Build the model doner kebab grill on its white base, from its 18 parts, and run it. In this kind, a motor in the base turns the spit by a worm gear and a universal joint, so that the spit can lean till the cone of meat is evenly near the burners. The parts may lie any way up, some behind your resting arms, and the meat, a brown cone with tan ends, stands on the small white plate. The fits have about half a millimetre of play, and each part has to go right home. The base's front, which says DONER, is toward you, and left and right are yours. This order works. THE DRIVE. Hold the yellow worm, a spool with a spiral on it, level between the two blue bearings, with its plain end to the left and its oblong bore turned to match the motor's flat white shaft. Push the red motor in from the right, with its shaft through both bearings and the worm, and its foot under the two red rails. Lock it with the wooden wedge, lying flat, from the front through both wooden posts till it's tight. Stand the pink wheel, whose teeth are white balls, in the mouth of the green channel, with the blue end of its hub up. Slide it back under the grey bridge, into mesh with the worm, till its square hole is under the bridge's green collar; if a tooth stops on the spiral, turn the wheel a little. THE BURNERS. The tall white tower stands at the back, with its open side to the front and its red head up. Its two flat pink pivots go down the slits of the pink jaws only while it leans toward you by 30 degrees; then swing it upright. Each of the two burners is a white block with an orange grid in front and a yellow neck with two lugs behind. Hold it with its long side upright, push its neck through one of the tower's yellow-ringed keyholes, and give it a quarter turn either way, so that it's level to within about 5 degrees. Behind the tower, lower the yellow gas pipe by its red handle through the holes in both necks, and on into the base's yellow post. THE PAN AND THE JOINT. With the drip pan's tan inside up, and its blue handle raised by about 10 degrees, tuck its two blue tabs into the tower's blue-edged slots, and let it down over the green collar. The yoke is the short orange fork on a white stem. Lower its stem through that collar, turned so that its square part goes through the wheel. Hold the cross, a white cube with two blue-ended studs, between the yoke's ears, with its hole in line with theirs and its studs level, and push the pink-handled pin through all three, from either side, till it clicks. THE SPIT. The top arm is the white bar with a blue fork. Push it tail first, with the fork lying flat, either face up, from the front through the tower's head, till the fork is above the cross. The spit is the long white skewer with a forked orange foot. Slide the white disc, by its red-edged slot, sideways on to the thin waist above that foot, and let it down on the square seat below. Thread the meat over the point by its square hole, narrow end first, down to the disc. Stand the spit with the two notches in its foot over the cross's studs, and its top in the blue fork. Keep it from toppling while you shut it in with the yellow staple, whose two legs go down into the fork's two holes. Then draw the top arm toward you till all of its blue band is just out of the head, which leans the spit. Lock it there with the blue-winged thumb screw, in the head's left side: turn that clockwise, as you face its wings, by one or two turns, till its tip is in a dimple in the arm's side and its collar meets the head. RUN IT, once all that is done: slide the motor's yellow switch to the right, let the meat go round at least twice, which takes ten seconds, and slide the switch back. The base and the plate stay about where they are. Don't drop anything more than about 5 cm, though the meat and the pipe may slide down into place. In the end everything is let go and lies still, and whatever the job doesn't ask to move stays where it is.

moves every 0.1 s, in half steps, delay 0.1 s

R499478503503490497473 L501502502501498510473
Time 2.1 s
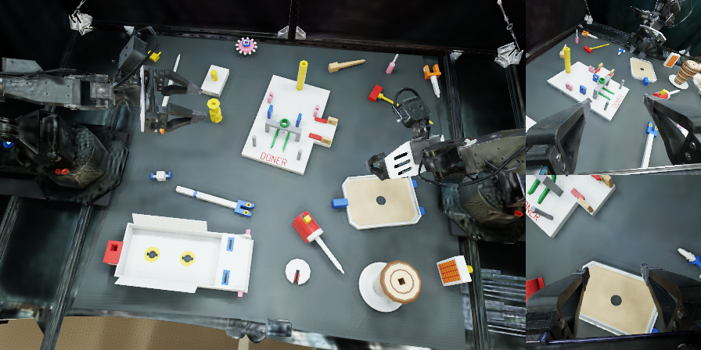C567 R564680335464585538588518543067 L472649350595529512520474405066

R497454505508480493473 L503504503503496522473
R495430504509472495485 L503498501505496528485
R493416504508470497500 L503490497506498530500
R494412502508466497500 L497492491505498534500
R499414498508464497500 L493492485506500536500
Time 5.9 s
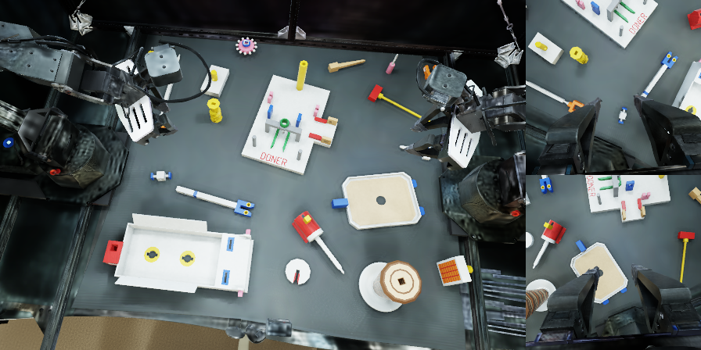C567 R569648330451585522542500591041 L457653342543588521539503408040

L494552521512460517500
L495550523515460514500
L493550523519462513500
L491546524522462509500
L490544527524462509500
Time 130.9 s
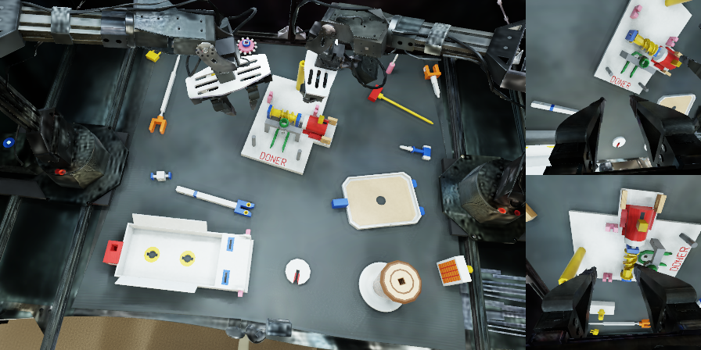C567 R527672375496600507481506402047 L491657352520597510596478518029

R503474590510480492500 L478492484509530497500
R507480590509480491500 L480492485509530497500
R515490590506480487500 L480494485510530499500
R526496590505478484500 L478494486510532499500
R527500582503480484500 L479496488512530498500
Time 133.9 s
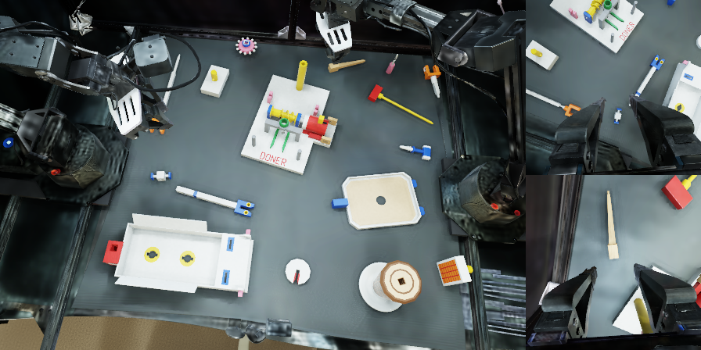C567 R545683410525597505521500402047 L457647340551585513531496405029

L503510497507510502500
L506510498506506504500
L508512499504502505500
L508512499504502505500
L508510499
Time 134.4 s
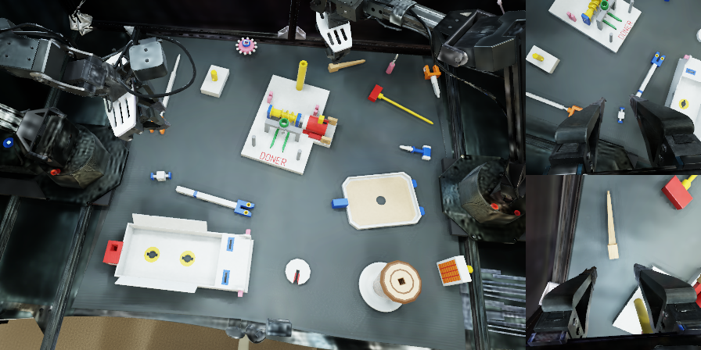C567 R545683410525597505521500402047 L456647340552584513527498404029

L509510497
L508508497
L506504498
hold
hold
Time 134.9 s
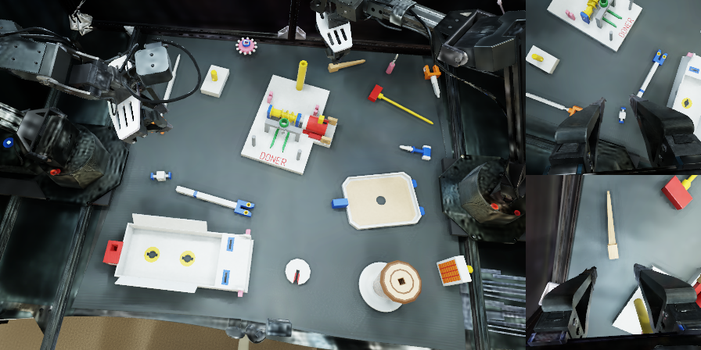C567 R545683410525597505521500402047 L457649340551585514525500403029

hold
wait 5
R489480497501490497492
R484460497501482497492
R485472499502486499500
R487492498502492499500
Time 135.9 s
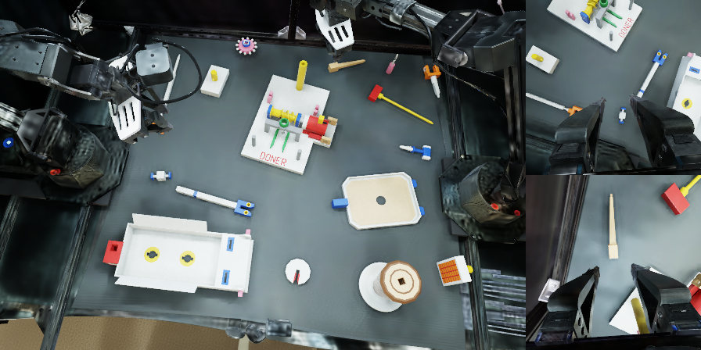C567 R545681410526596506527499404040 L457649340551585514526500403029

R492502503
R495506504
R497510503
R498512501
R501516497
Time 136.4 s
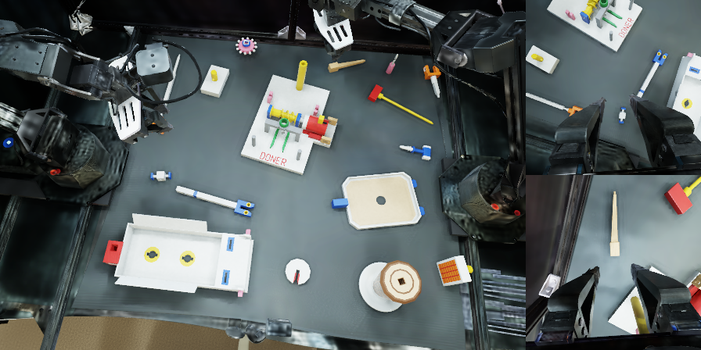C567 R544681410526596508529500404040 L457649340551585514526500403029

R503516501
R501512497
R501508497
R499508498
R499506498
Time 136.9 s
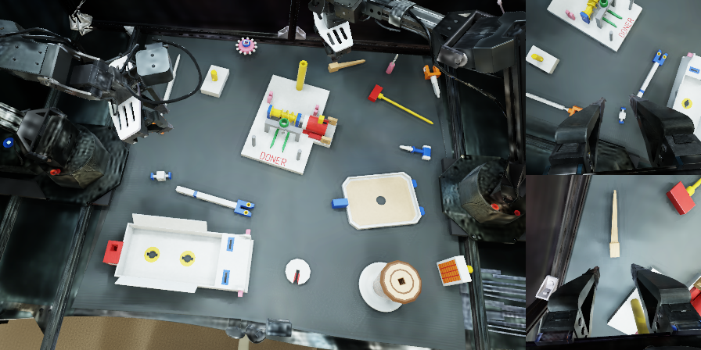C567 R545683410526596508530500404040 L457649340551585514526500403029

R500506500
R499506498
R500506500
hold
R502504499
hold
hold
R499504498
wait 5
R504522501
R509538501
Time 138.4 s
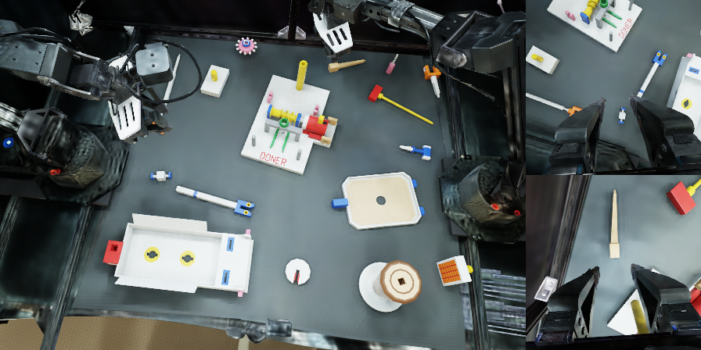C567 R545683410526596508529500404040 L457649340551585514526500403029

R511548503
R509532503
R511526503
R512524504
R513520506
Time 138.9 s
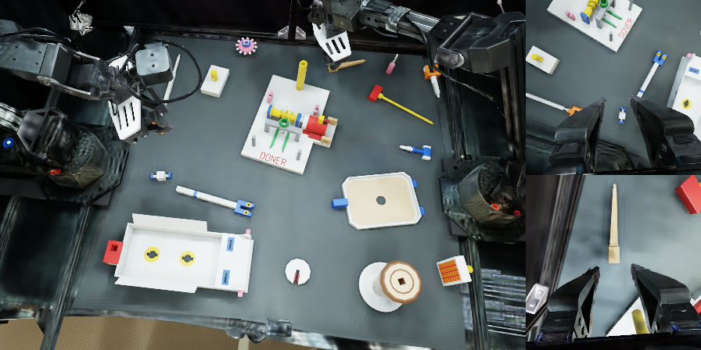C567 R545690409526596508530500405040 L457649340551585514526500403029

R513518506
R515518506
R515518506
R515516506
R513512506
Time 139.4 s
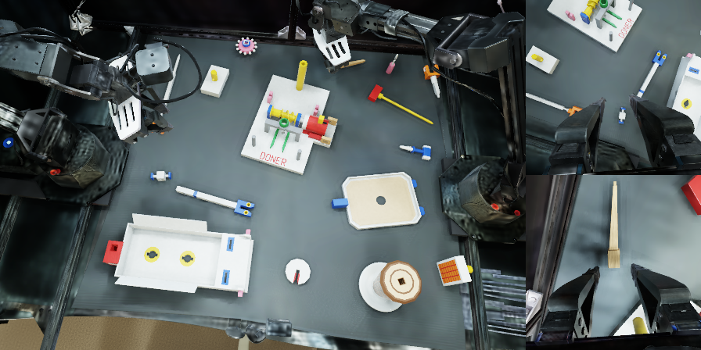C567 R546694409526596508531500405040 L457649340551585514526500403029

R513510506
R513512506
R515514506
R513510506
R510504505
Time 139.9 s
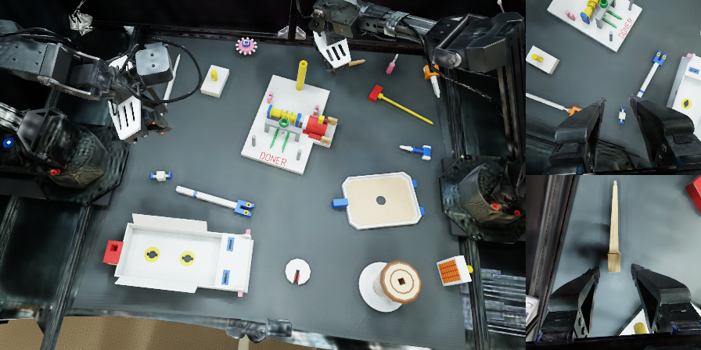C567 R546696410526596508530500405040 L457649340551585514526500403029

R510502505
R510502505
R510504505
R508500504
R504502501
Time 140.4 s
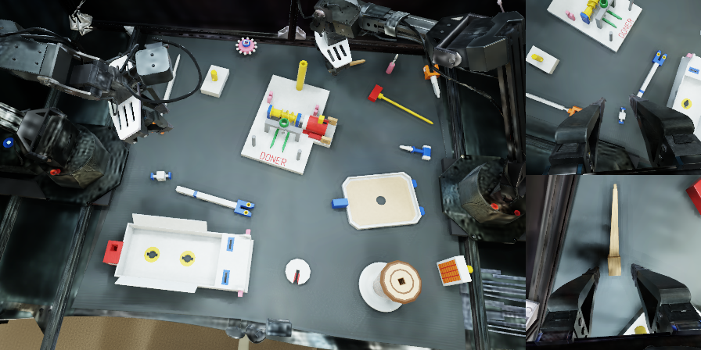C567 R547696410526596508530500405040 L457649340551585514526500403029

hold
hold
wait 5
R501498502500498500460
R500498500500498500460
R501500502499498498475
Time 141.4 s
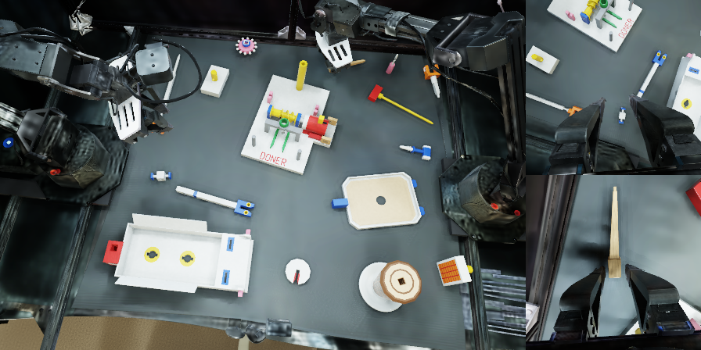C567 R548697410526596508530499404020 L457649340551585514526500403029

R500500500500500500486
R499498503500500500486
R498500501500500500486
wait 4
R489456499504494501490 L520472502496498493490
R478412499509488501490 L537444504490494484490
R473412494512480498490 L547428509491490480494
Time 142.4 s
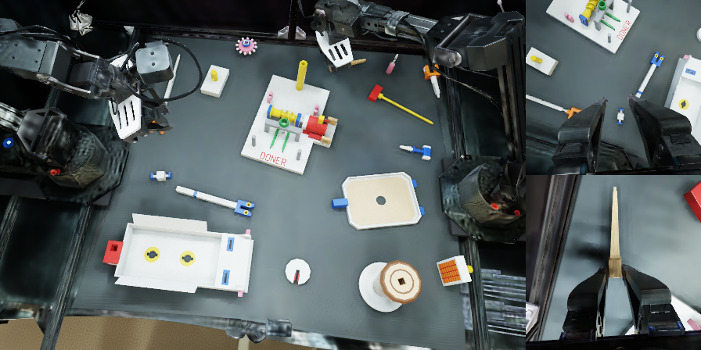C567 R548695410528596508531499405015 L458646339553584512526498403023

R469426489516474497490 L548422511491488480500
R472452486515474495490 L539434510492490484500
R473456484516474492490 L538434513492490482500
R478458486516476492490 L537430515491490480500
R478458486516476492490 L537428517491490480500
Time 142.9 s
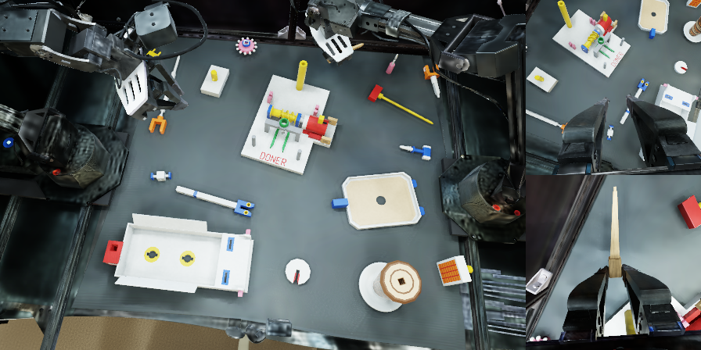C567 R544685409531593521546505411015 L468631341563577511531488406020

R476456485516474492490 L536428520493490479500
R476456485516474490490 L539426521493492479500
R477456487516476492490 L535430518496492480500
R474452485516474492490 L533426523496492480500
R471452482518470492490 L533424523496492480500
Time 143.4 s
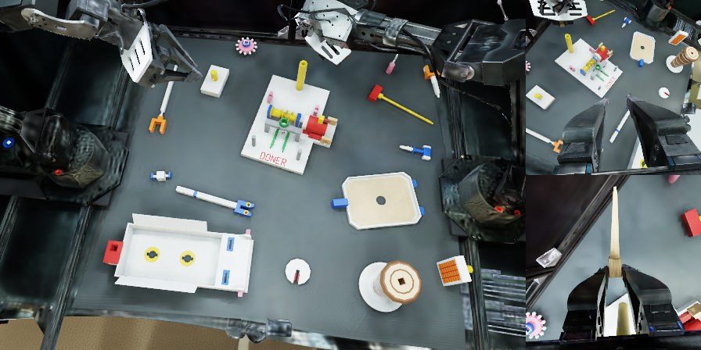C567 R540679408533588536561509421015 L476617344572568511534478409020

R473456484516474492490 L527436523496492482500
R470452480518472492490 L536468520497496486500
R466444480521468489490 L550496517499498490500
R458434476524464490490 L536504513500498494500
R456430470525462487490 L517498507
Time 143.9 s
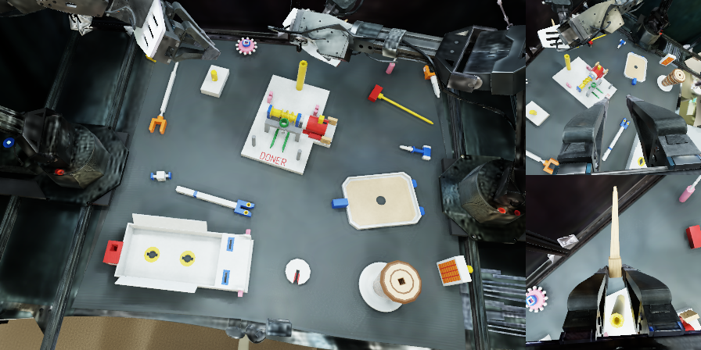C567 R535672405531579552576513437015 L484609348578561512536472411020

R453428467526462489490 L502494506
R455424467526462489490 L499492504
R454426463526462489490 L499492504
R455426460527462487490 L499494504
R456430456527462487490 L499492504
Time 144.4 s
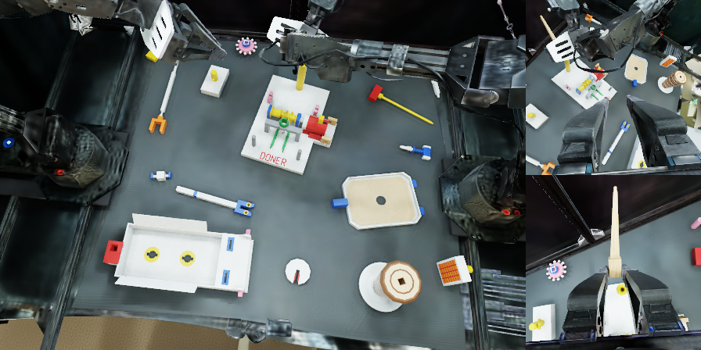C567 R526660400521566572592513462015 L485610348578561512536472411020

R457434453527464487490 L499494503
R458438451527464485490 L498494501
R457440447527464485490
R458442444527464485490
R459442442527464485490
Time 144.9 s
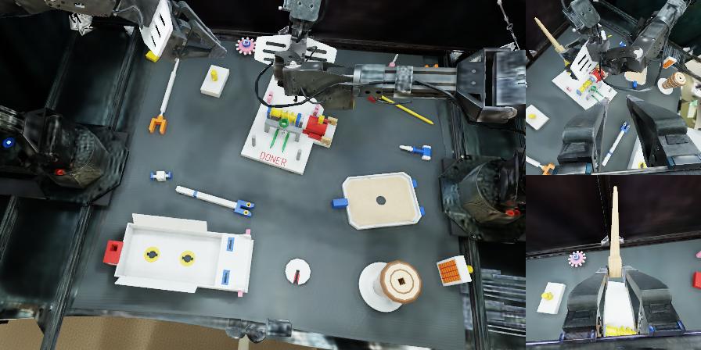C567 R517649391508549587599505488015 L485609349579560513535472411020

R461444439527464485490
R459442436527464487490
R461442433527464487490
R462442430527464487490
R462444424527466487490
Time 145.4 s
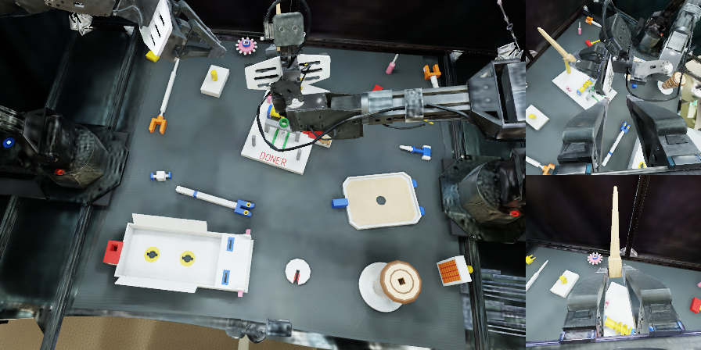C567 R508640379490532594599492514015 L485609349579560513535472411020

R464444424530466488490
R475460445519476494490
R479460444519476494490
R478454440523474492490
R483462449518480496490
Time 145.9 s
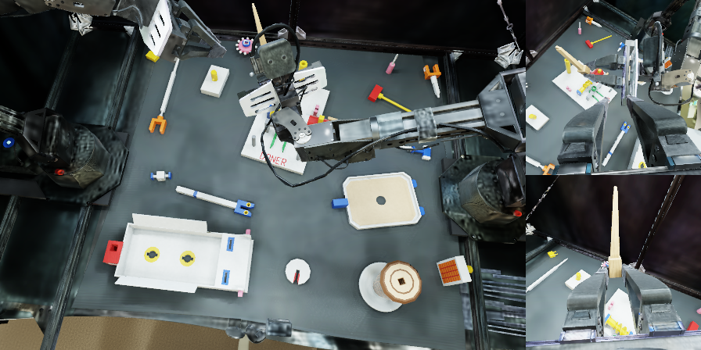C567 R501633368473518595593479530016 L485609349579560513535472411020

R481464443516480497490
R485468450515482495490
R488466451516482497490
R490472459512484498490
R494474462510486499490
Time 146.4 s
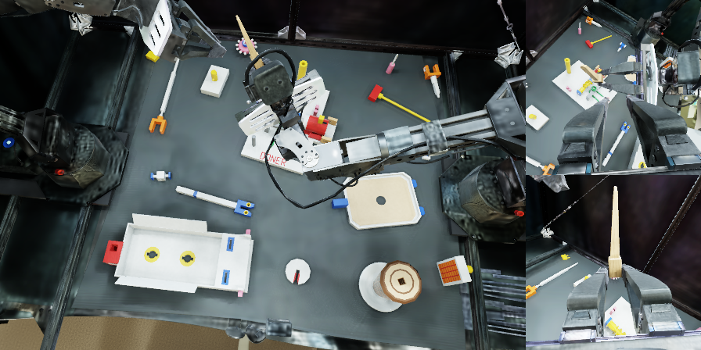C567 R497628358462509592587471539016 L485609349579560513535472411020

R496476468508488499490
R496478470506490500490
R497480472506490500490
R498482475506492500490
R498482475504492501490
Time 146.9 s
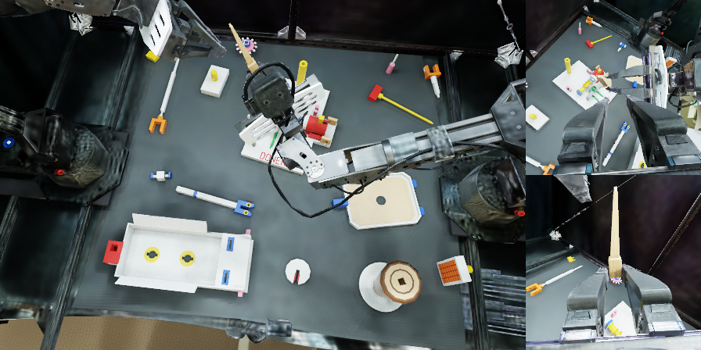C567 R496626354457505590584467542016 L485609349579560513535473411020

R499484477504492501490
R499482477504492501490
R499482479504494501490
R503484482503494501490
R502484487
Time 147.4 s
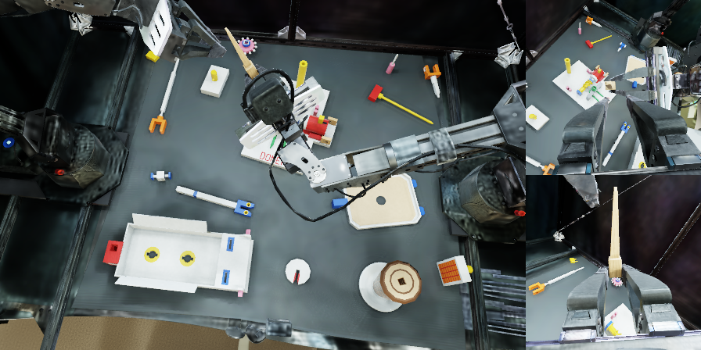C567 R495625352454504589583464544016 L485609349579560513535473411020

R503486489
R503488489
R502488487
R503490489
R500496494
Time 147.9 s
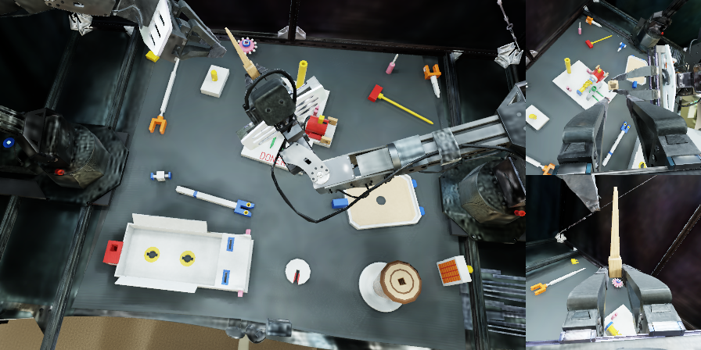C567 R495624351453503588582465545016 L485609349579560513535473411020

R501496497
hold
hold
hold
hold
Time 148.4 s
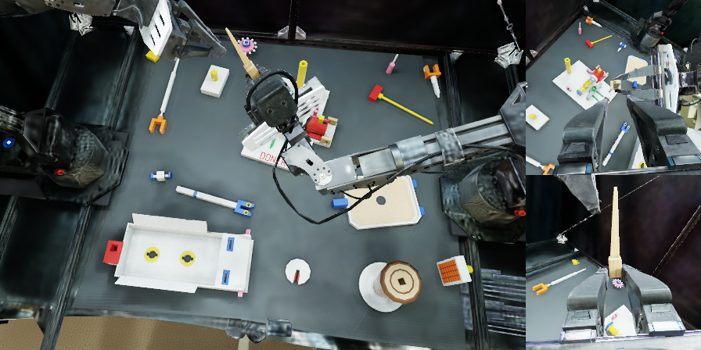C567 R495623350453503588582465545016 L485609349579560513535473411020

R500504500 L514512504498498501500
L525520504
L529526505496498499500
L520522504
L516524505
L516524503
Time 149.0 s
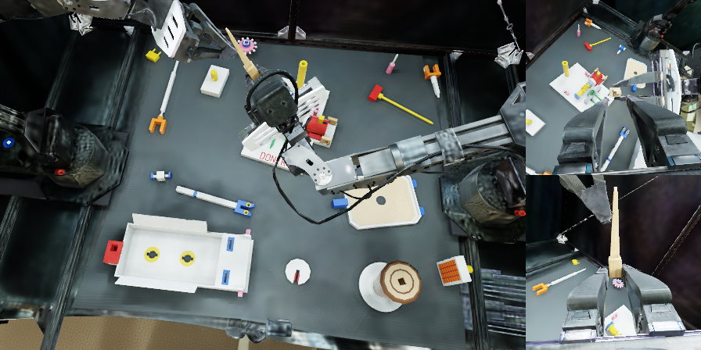C567 R495623350453503588582465545016 L489611349580559513536471411020

L515524501
L515522501
L513526502
L511520503
L511522503
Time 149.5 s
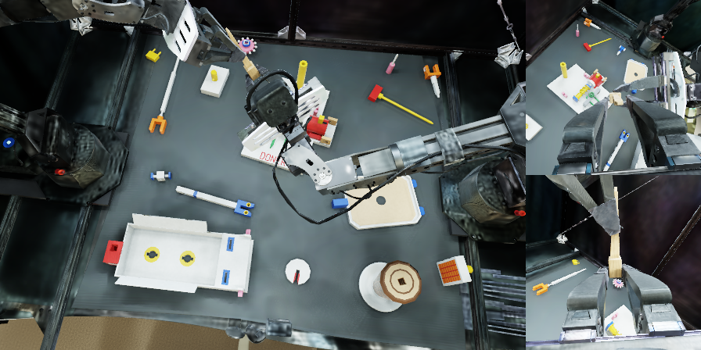C567 R495623350453503588582465545016 L493613350580559513536471411020

L507518502
L503514501
L500512500
L498514501
L500512500
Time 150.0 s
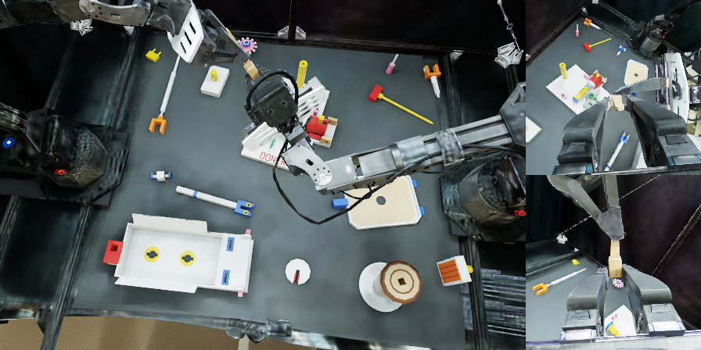C567 R496623350453503588582465545016 L494614350580559512536471411020

L500510500
L501504502
L500504500
hold
hold
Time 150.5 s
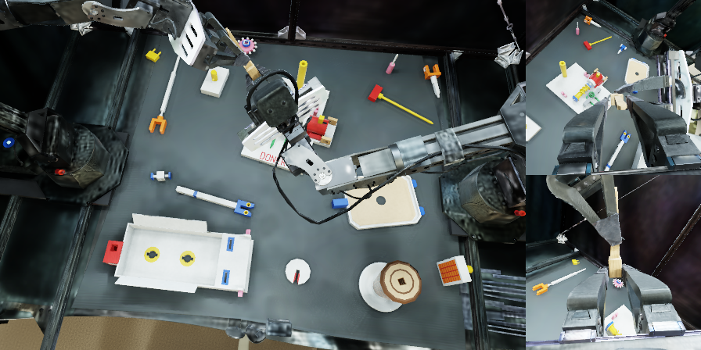C567 R496623350453503588582465545016 L494616350579560512536471411020

L498500501500500500480
L500500500500500500480
L500500500502500499493
L497500499500500500494
L500498500502500499494
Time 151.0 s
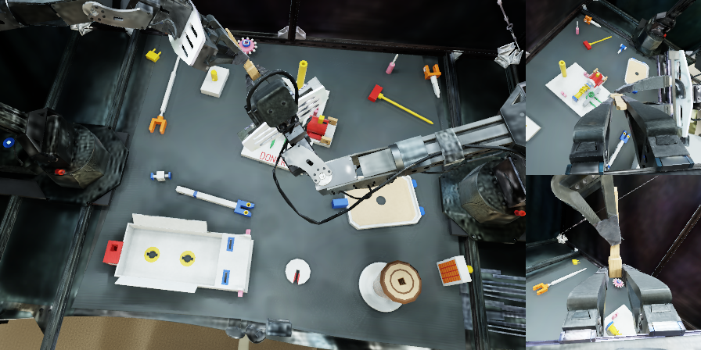C567 R496623350453503588582465545016 L494616350579560512536470412007

L498498501502500499494
hold
hold
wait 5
R500500500500500500514
R500500500500500500513
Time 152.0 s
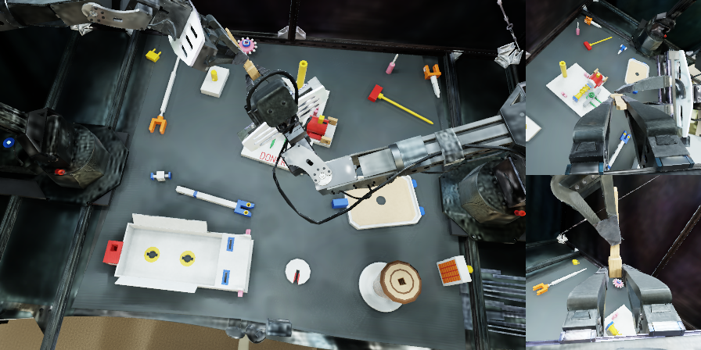C567 R495623350452503588582465545016 L494616350579560513536471411007

R500502500500502500510
L503502497
hold
L501502497
hold
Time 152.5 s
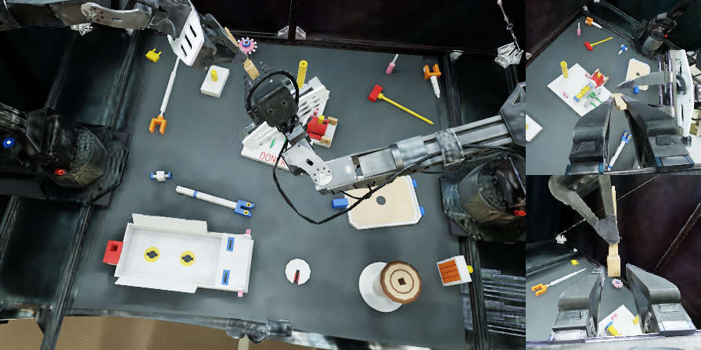C567 R496623350453503588582465545027 L494616350579559513536471411007

hold
hold
hold
hold
hold
hold
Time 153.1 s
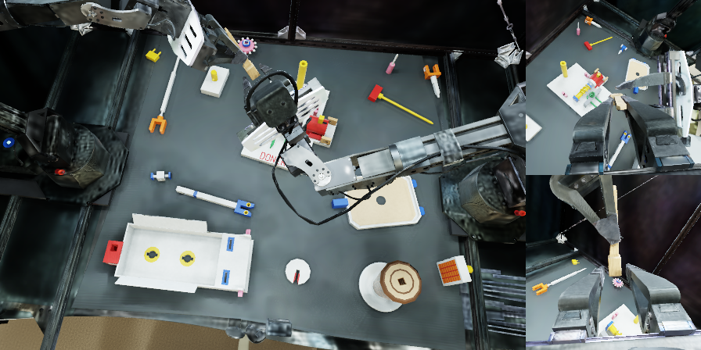C567 R496624350453503588582465545027 L494616350579560513536471411007

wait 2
R508500487
R519500475499502503500
R517500475
R519496475
R520494478
R522494478
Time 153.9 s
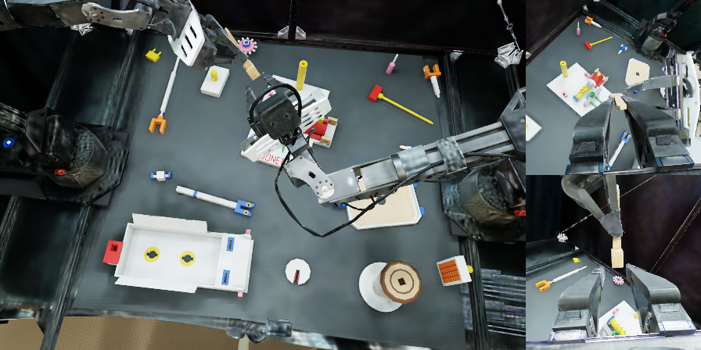C567 R497624346454503589583465544027 L494616350579560513536471411007

R518492484
R517490488
R516490490
R518490490
R515490489498498501500
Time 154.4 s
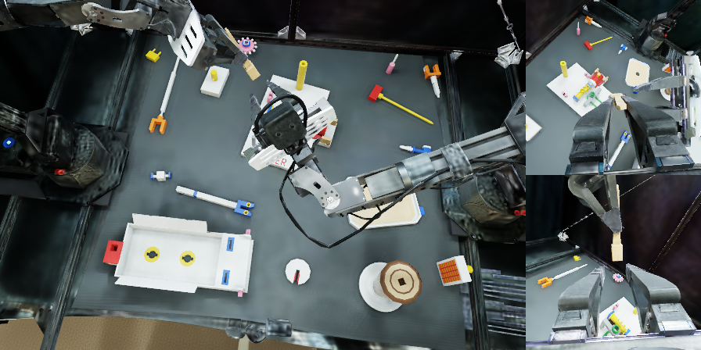C567 R499624342454503589583465544027 L494616350579560513536471411007

R515490489
R516490492
R515490493
R513490496
R510494499
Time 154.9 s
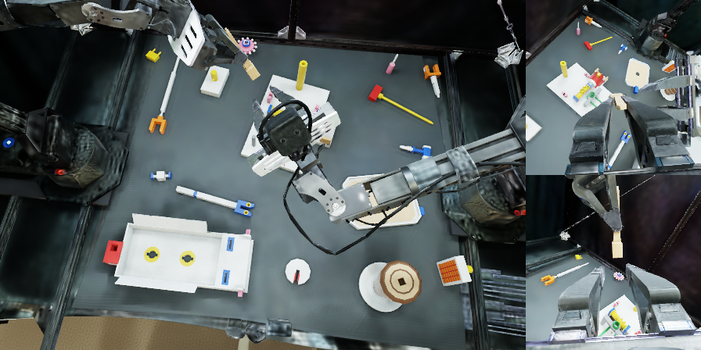C567 R500624339453503588582466545027 L494616350579560513536471411007

R509492503
R509492503
R509492503
R507494502
R505496503
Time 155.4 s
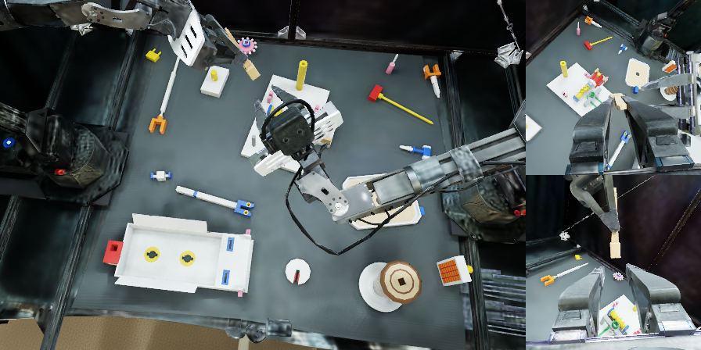C567 R501623339453503588583466545027 L494616350579560513536471411007

hold
hold
hold
hold
R510520499507504489500 L508508499489494504493
R520540497512508479500 L515516499477488506493
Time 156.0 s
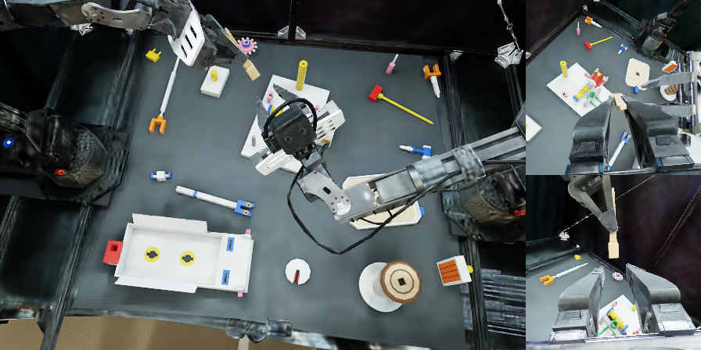C567 R502623340454503589582465545027 L494616350579560513537470412007

R528560495518510471500 L519520500469484508493
R529572492518510466500 L521520506467480509493
R534576493521512463500 L523522505465478508493
R535574492521512463500 L524522502463478508493
R540572493523512461500 L523522505463476510493
